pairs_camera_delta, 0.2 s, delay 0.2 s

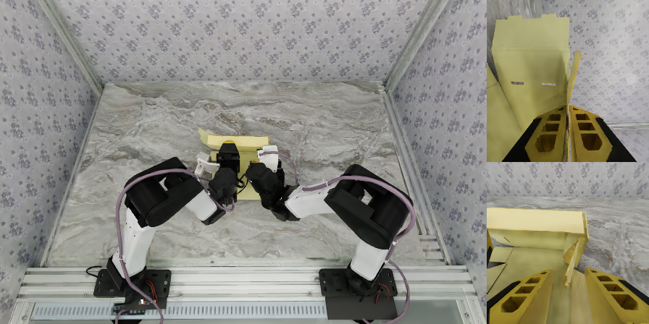R 66 1 916, -5 -55 84, 100 -6 2, 39. L -43 -57 898, 1 -86 51, 1 -51 -86, 1. Camera 855, -1 -50 -86

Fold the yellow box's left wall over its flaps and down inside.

R: position x=+7 y=-6 z=-3 rotation rx=+1.8 ry=+1.1 rz=+2.1 grip=+31 | L: position x=-8 y=+0 z=+3 rotation rx=-0.5 ry=-0.7 rz=-2.4 grip=-1
